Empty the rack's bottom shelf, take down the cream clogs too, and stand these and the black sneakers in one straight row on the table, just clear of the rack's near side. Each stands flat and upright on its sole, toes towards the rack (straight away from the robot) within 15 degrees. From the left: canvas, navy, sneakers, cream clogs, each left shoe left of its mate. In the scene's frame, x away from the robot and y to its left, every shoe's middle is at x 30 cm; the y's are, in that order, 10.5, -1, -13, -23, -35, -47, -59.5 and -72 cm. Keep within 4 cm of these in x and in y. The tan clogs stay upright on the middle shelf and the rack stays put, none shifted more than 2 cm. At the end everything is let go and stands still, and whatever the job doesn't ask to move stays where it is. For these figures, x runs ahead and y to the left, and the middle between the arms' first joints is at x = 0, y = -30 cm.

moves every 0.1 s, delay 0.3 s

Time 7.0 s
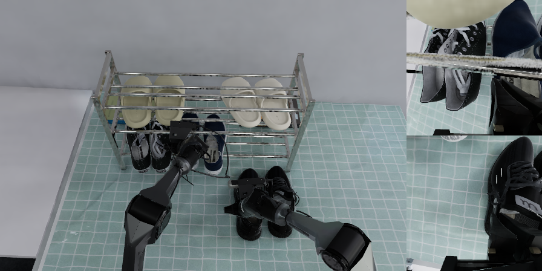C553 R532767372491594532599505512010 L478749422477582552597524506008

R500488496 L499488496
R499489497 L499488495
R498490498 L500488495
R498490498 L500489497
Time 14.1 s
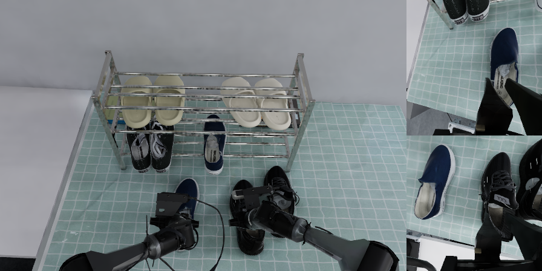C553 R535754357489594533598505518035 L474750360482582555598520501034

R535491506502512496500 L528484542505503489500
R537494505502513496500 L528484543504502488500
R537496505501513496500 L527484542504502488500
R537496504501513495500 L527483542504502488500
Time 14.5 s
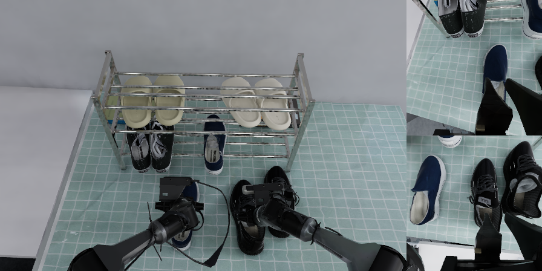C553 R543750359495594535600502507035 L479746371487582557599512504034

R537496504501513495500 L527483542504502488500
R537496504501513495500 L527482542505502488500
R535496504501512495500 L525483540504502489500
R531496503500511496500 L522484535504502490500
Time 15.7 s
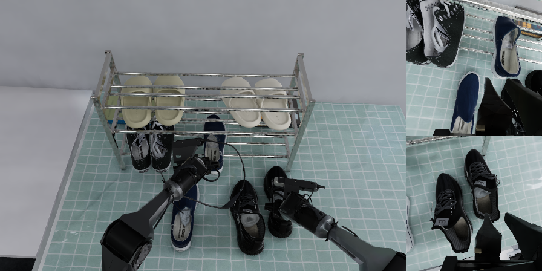C553 R567750363516592535597492477035 L495740400507582557599488506034

R514496500500504498500 L510488514505501496500
R511496500500504498500 L508488512505501496500
R509496499500503499500 L506489509504501497500
R507496499 L505489507504502497500
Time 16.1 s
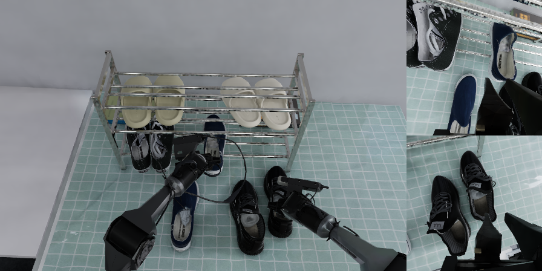C553 R570750363518592534596491474035 L497739403509582557599485506034

R506496499 L505489507504502497500
R505496499 L505489506504502498500
R505496499 L505489506505501498500
R504497499 L505491505504501498500
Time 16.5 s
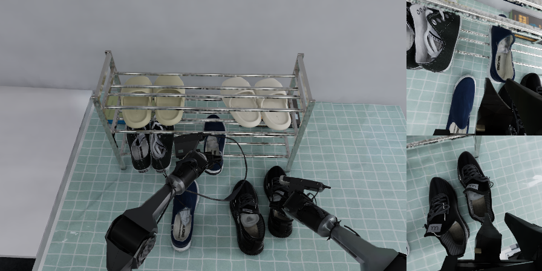C553 R571750363519592534596490473035 L498739404509582557599484506034

R503498499 L502493504503501499500
R502499500 L500495503
L500497501
L500498500
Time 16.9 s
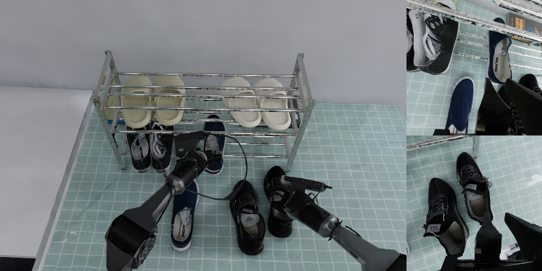C553 R572749363519592534595490472035 L498738405511580559598483505034

hold
hold
R503510506499500499500 L501506510499500499500
R505521513497499499500 L503513520497500499500
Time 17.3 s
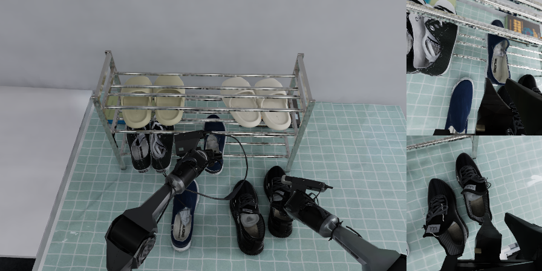C553 R573749363520592534595490471035 L499737405512579560598483504034

R507531518496498499500 L505521527496500499500
R506536520496497500500 L506529527495500500500
R502526514497497500500 L505523517496500500500
R500524511498497501500 L505521513497500500500
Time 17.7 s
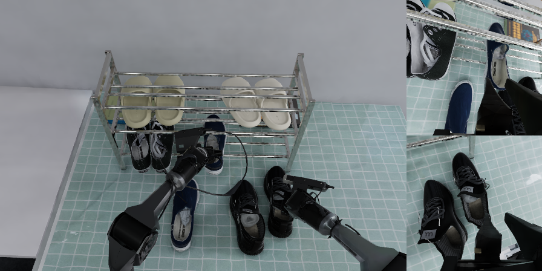C553 R575752365521592532595489470035 L499738410512579560598482504034

R500524509 L505520512
R500519507 L504516509
R500519506 L503517508
R500518507 L503517507
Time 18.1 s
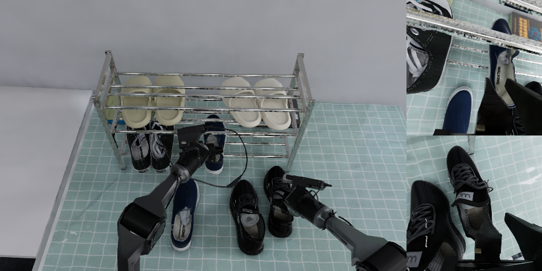C553 R577760369521593529595487471035 L500745416511581557598483505034

R500517506 L503516507
R499512504500499500465 L502513504499500499466
R498509503500499500465 L501509502499500499466
R498506502500499500480 L501506500499500499481
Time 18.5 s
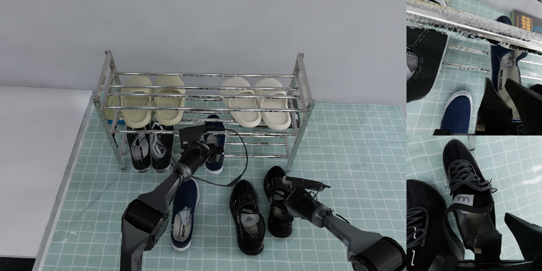C553 R578765371521593529595488472035 L501749419512581557598483505034

R499506501499500500492 L501507499498500500493
R499506501499500500492 L501507499498499500492
R499506500499500500492 L501506499498499499492
R499505501 L501506499
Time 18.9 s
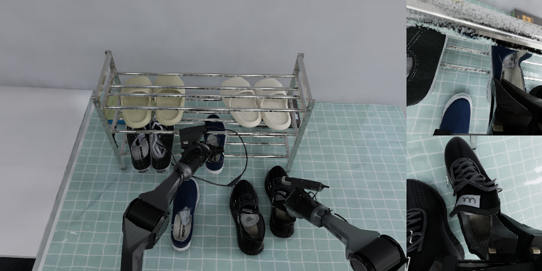C553 R578767371520593530595488472010 L501750420512581557598483504009

R499505500 L501506499
R499501499 L500501498
R499496497 L500496496
R499492496 L499492495
R499489495 L499489493
R498490496 L498490494
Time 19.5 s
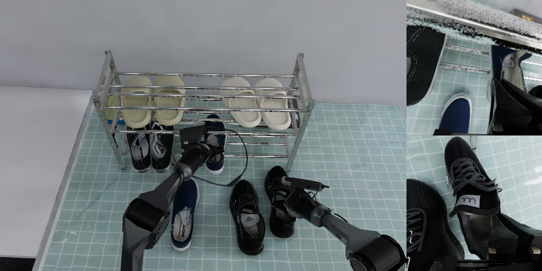C553 R578767371520593530595488472010 L501750420512581557598482504009

R497490497 L498490495
R496491499 L498491496
R496491500 L498491496
R496491501 L498491496
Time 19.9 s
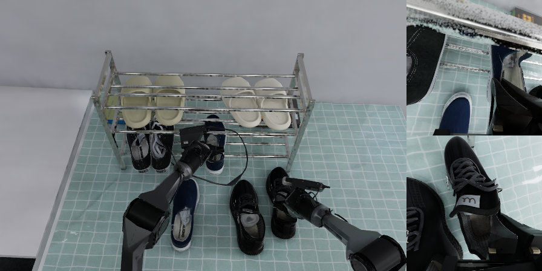C553 R579766370522593528595486472010 L501750419512582556598482504009

R495491500 L498491496
R495492501 L498492497
R496494503 L499492498
R496496504 L500493499
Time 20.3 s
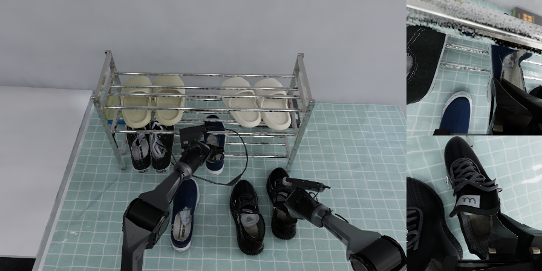C553 R579766370522594527595486472010 L501750419512582556598483505009

R497498503 L501494501
R498499502 L502495502
R498499501 L502495502
R499500501 L502495502
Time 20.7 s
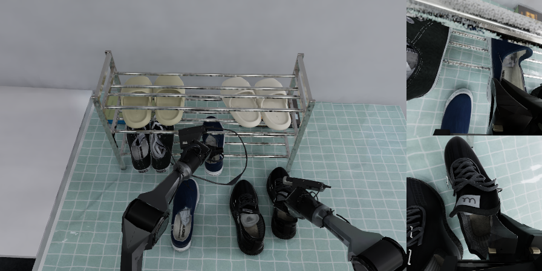C553 R579765370522594527595486472010 L500749418511583554598483506009

R499500501 L502495502
L502496503
L502497502
L502497502
L502497502
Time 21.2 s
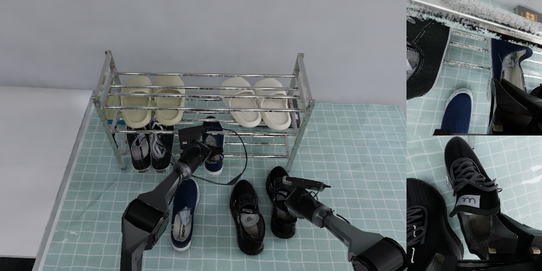C553 R578764370521594528595487472010 L500749418511583554598483507009

L501498502
hold
hold
R499500495500499500492 L500499489
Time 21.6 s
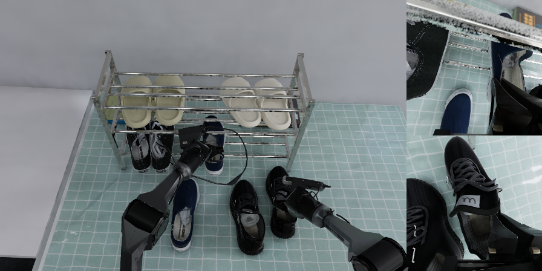C553 R578764370521594528595487472010 L501749418511583555598482506009

R499501489 L499500477
R498502486500498500492 L499501465
R499502486 L499501460
R499502488 L498501461
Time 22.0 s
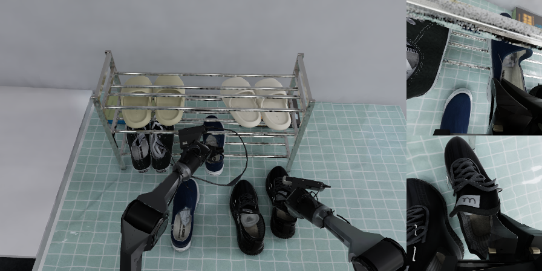C553 R578764369520594529595488473010 L501748416512582555598482506009

R499502488500499499492 L498501461
R499502487 L497502460
R500503487 L497503459
R501502487500499499492 L497504458
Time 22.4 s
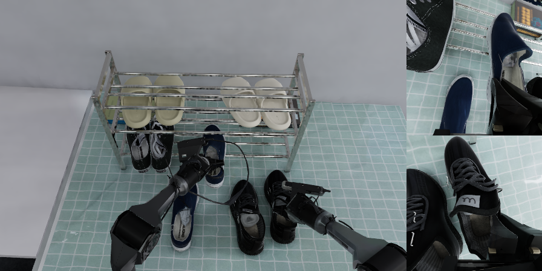C553 R577764365519594529596488475010 L501747403512582556598482505009

R501502487 L497504457
R501502487 L497504458
R501505490 L496509459
R502507492 L494515459498499503493
